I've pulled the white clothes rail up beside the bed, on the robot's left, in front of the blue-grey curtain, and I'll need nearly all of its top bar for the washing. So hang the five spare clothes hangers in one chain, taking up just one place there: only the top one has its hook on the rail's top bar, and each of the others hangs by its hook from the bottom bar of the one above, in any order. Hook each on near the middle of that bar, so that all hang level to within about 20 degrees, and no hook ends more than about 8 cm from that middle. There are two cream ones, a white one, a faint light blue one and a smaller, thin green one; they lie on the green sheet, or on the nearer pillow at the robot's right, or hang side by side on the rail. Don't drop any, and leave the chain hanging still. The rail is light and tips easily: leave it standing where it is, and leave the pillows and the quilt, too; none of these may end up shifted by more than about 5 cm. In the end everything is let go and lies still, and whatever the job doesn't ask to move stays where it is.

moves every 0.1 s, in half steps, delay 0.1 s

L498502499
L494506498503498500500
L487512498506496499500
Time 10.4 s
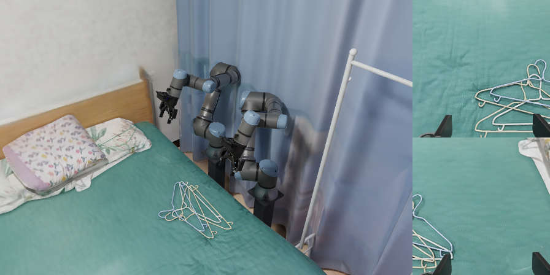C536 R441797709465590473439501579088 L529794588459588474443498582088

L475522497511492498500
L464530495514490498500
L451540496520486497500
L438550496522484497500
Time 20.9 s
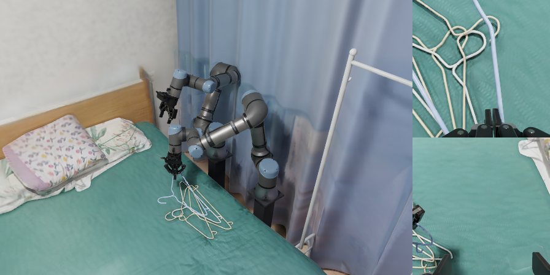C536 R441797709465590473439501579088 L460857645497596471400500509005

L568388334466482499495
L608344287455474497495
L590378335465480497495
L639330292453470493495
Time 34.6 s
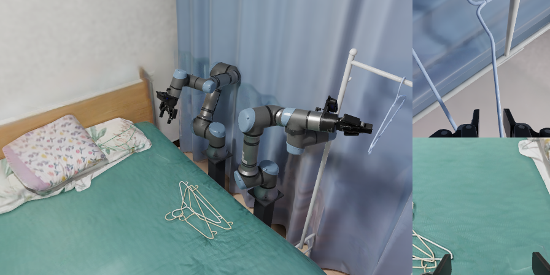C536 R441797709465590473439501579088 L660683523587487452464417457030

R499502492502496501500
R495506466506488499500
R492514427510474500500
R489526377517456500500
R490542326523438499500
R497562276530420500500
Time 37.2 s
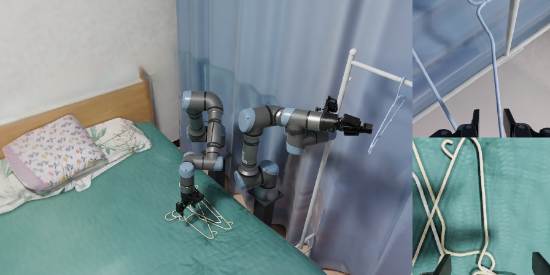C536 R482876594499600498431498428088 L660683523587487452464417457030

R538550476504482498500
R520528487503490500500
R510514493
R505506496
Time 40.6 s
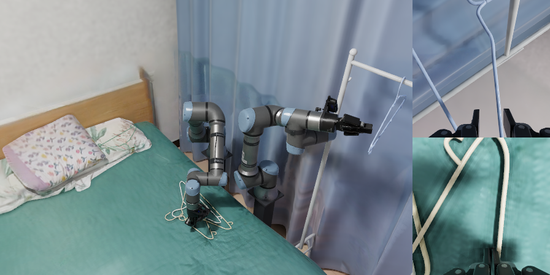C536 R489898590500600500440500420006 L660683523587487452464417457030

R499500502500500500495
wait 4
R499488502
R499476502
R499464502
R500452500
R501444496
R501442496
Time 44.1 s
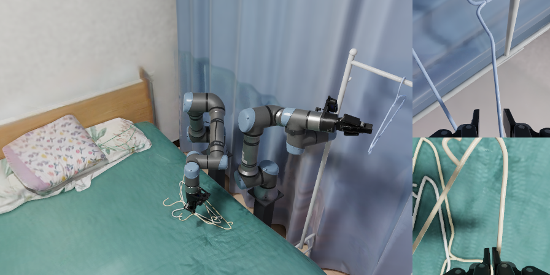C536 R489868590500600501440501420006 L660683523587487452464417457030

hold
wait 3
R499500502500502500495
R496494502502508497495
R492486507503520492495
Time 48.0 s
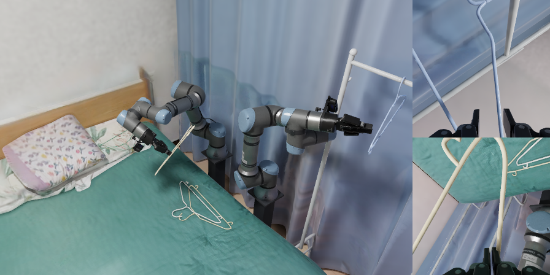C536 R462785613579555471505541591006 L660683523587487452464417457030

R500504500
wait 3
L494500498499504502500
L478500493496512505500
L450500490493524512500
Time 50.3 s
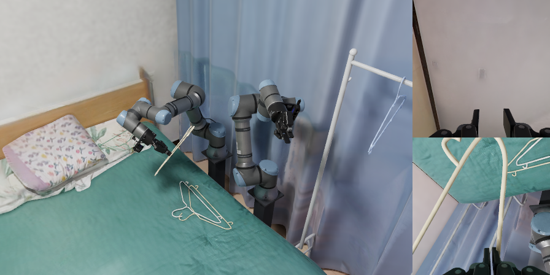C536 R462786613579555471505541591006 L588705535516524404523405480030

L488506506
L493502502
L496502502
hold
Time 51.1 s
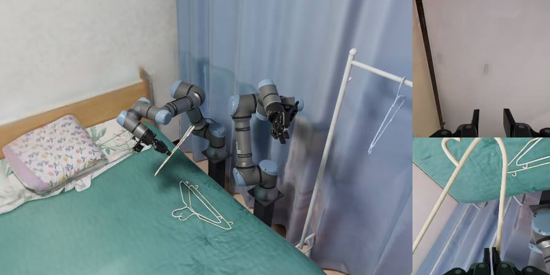C536 R462786613579555471505541591006 L585707536512526404527406478030

L354580516531534563500
L313596534543540579500
L281608557557544594500
L259610587571544605500
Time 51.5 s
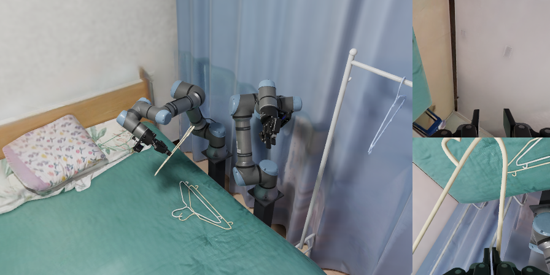C536 R462786613579555471505541591006 L569715537492538408544418463030

L310582578558534583500
L304574604569530588500
L300562628579528591500
L288554659595528597500
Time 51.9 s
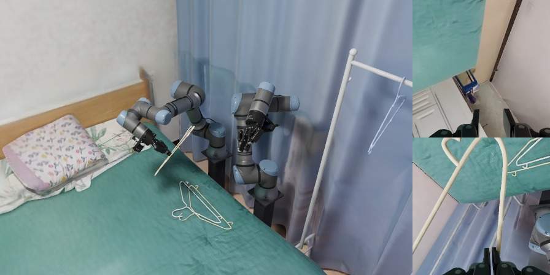C536 R462786613579555471505541591006 L543727547460551424561453437030

L334538633580522577500
L339524647587520577500
L350508655592518573500
L355494666601516572500
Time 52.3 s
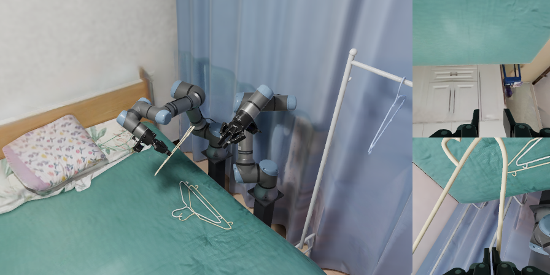C536 R462786613579555471505541591006 L520733564434555449562502422030

L366484667603516569500
L387474655598514560500
L412472629583512549500
L439474596562508534500
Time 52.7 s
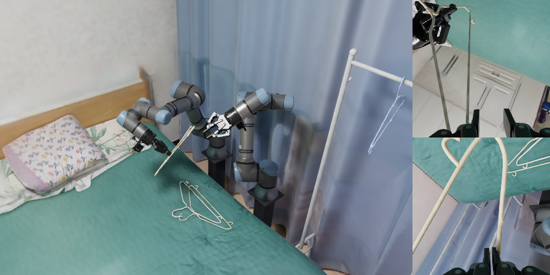C536 R462786613579555471505541591006 L504732584416549476549550429030

L462480561541504523500
L479488535523502512500
L490492517511502506500
L495498506
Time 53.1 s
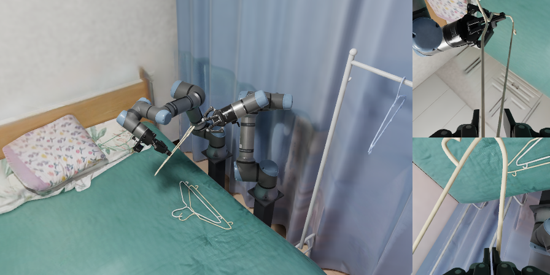C536 R462786613579555471505541591006 L498730593410542488541569440030

hold
hold
hold
hold
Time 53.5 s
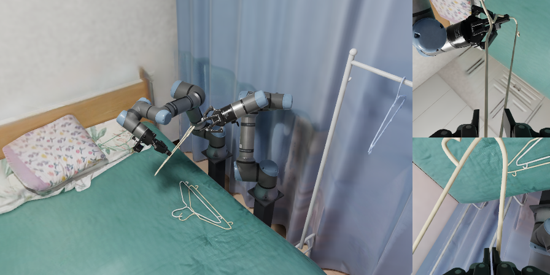C536 R462786613579555471505541591006 L497730594410542489540570441030

hold
L492502497
L484504495502498501500
L478506493
L474510491
L473510493
L476510492503498500500
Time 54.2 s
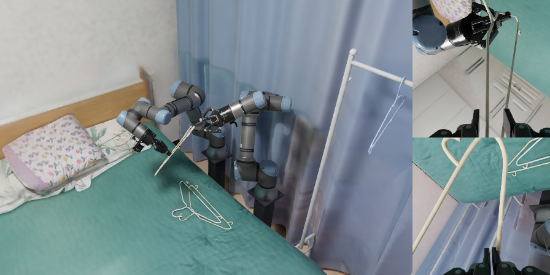C536 R462786613579555471505541591006 L495730593410542489540571442030

L479508495
L482508497
L482508497
L485508496
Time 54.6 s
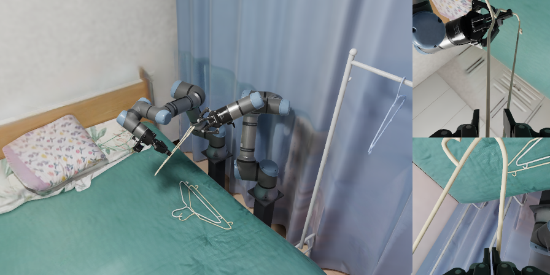C536 R462786613579555471505541591006 L492731593410542489540571442030

L485510496
L487510498
L487508498
L490508497
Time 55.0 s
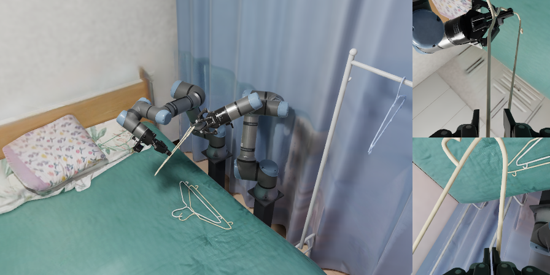C536 R462786613579555471505541591006 L491731592410542489540571442030

L491506498
L491506498
L493506500
L493506500
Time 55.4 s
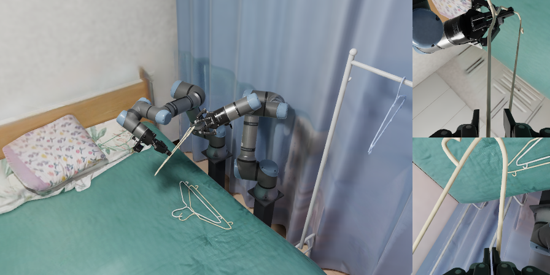C536 R462786613579555471505541591006 L489732592410542489540571442030

L493506500
L493506500
L491506498
L492506497
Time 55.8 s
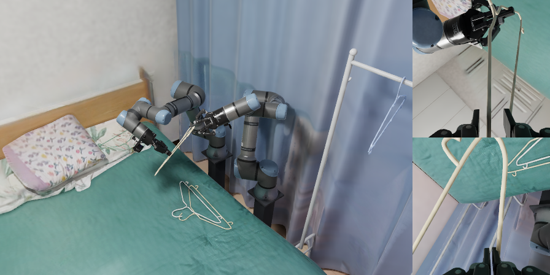C536 R462786613579555471505541591006 L488732592410542489540571442030

L494506498
L494506498
L494506498
L494506498
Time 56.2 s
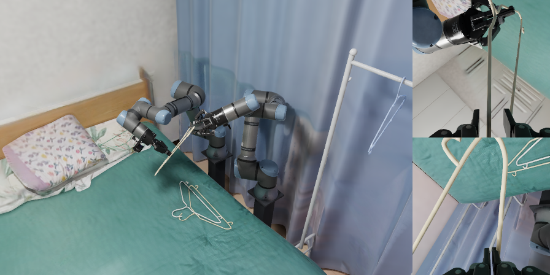C536 R462786613579555471505541591006 L488733592410542489540571442030

L494504498
L496504499500500500470
L497504500500500500470
L500504500500500500470
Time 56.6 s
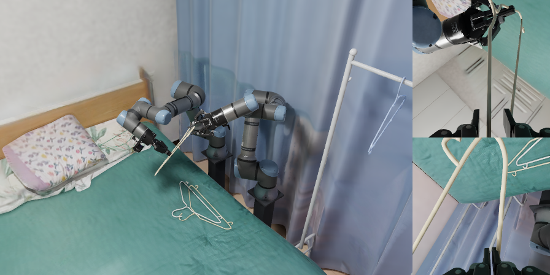C536 R462786613579555471505541591006 L487733592410542489540571442030

L500502500
L500502500501500498480
L500500500500500500495
L500500500500500500495
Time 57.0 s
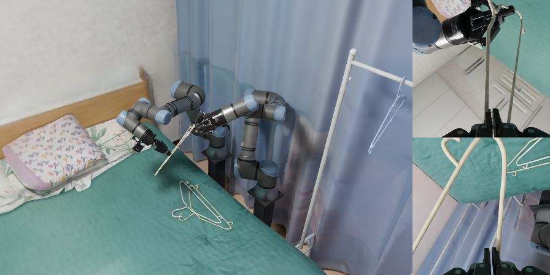C536 R462786613579555471505541591006 L487734592410542489540571442005

L500500500500500500495
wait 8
R500500500500500500525
R500500500500500500525
R500500500500500500525
R500500500500500500525
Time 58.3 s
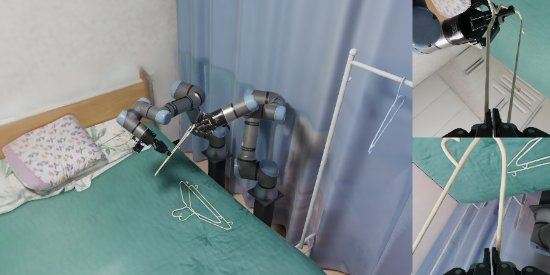C536 R462786613579555471505541591008 L487734592410542489540571443005

R500500500500500500521
hold
hold
hold
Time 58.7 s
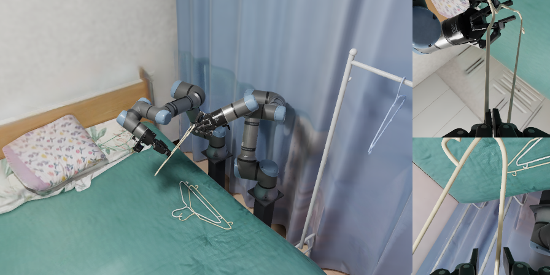C536 R462786613579555471505541591031 L487734592410542489540571442005

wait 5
R490494503
R481488506
R471480509
R464476511
R460474513
R459474515
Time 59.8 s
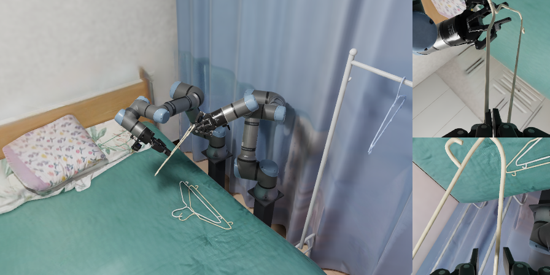C536 R459784613579555472505541591031 L487734592410542489540571442005

R459474515
R469480512
R480486507
R488492503
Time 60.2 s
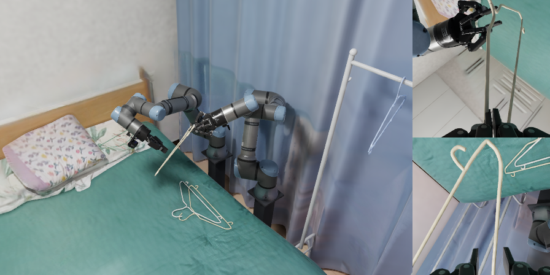C536 R455781615579555471505541591031 L487734592410542489540571442005

R493496502
R494498501
hold
hold
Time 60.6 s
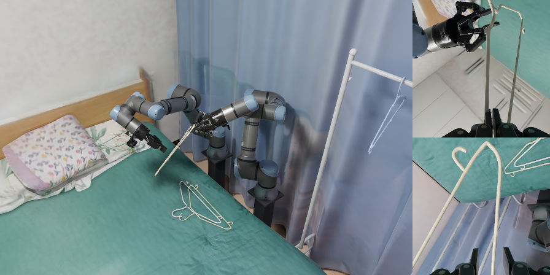C536 R454780615579555471505541591031 L487734592410542489540571442005

hold
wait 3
L502502497498498499495
L507506483496498495495
L517514460490494490495
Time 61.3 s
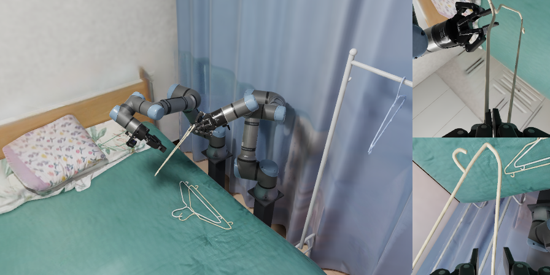C536 R453780615579555471505541591031 L487734592410542488541571442005

L529522434483492483495
L545530406477490473495
L562540382472488464495
L582548359466488455495
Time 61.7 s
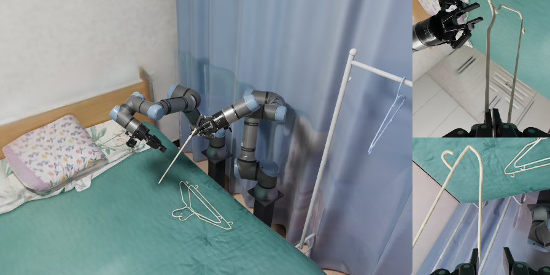C536 R453780615579555471505541591031 L490736585413547483547565440005

L605556341462488447495
L630562328459490437495
L655566321461492429495
L682570318462496420495
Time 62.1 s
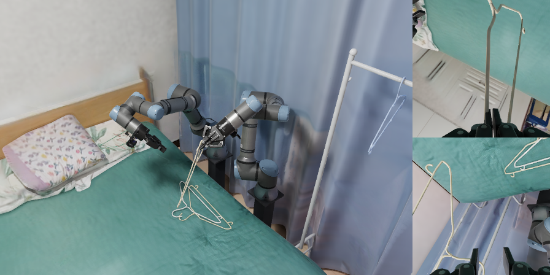C536 R453780615579555471505541591030 L501743567426560471561544434005

L647554362473498435495
L666554367477500431495
L687552372480504423495
L722554368483508413495
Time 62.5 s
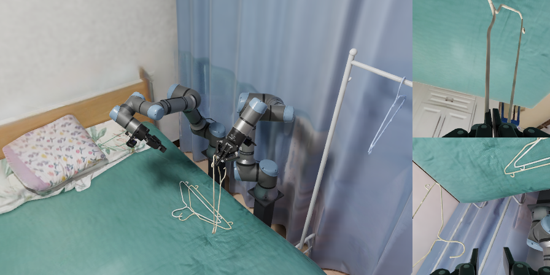C536 R453780615579555471505541591030 L520750548447575461571515431005

L682540398488508429495
L705538405494512424495
L723534414502516420495
L754530419509522410495
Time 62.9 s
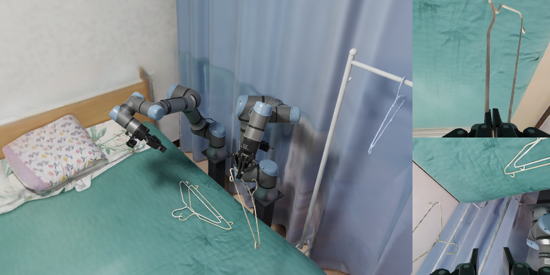C536 R453780615579555471505541591030 L544756534472586457569487429005

L707522439509518427495
L721516450516520425495
L730508461524524423495
L751502470532526419495
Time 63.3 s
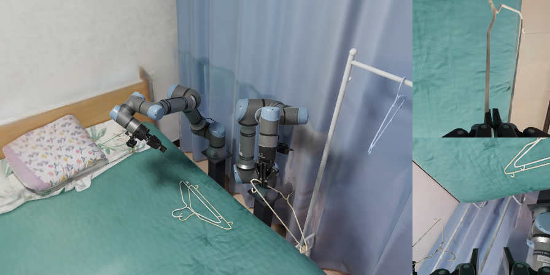C536 R453780615579555471505541591030 L571759525498592462555469423005

L765494482539530417495
L706492491534524438495
L702484500537524440495
L694478507542524444495
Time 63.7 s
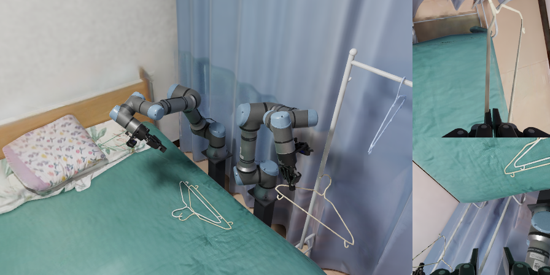C536 R453780615579555471505541591030 L600759522525593473535465413005

L696472514547524443495
L695466520550524445495
L682464523551522451495
L661464525548520459495
